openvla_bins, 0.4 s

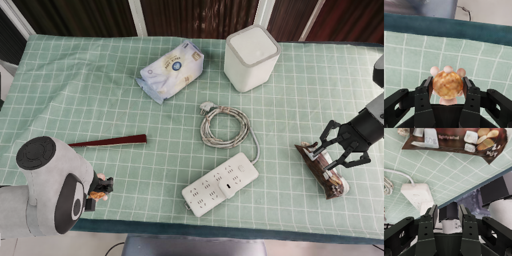R 348 81 740, -61 64 47, 54 76 -36, 34. L -269 177 800, 2 41 91, -100 6 0, 45. Camera 863, -2 -41 -91

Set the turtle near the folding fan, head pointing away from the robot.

128 128 128 128 128 128 103 127 136 142 128 130 131 14
